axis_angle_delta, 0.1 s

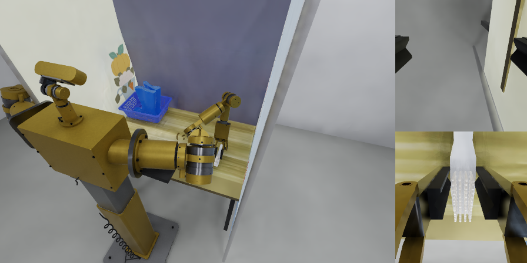R 379 -444 45, -35 -2 -94, 4 -100 1, 26. L 344 487 164, -2 0 -100, 0 -100 0, 91. Camera -390 -581 995, 68 24 -69, 33 -94 0

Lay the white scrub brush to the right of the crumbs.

right position: 0.1 0.1 1.2; rotation: -0.12 -0.99 0.09 0.3; gripper: 0.0
left position: 0.0 0.0 0.0
